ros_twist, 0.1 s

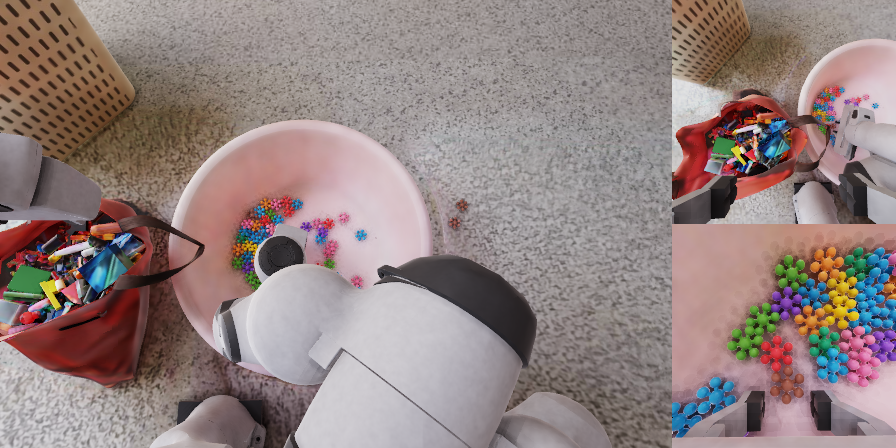R 316 111 16, 5 14 -99, 96 -27 1, 35. L 330 341 442, -1 2 -100, -1 -100 -2, 77. Camera 190 -10 871, 27 -1 -96, -2 -100 0

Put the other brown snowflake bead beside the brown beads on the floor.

right_twist: {linear: {x: 0.000, y: -0.001, z: -0.007}, angular: {x: 0.00, y: 0.00, z: 0.00}}
right_gripper: {position: 0.031}
left_twist: {linear: {x: 0.000, y: 0.000, z: 0.000}, angular: {x: 0.00, y: 0.00, z: 0.00}}
left_gripper: {position: 0.077}
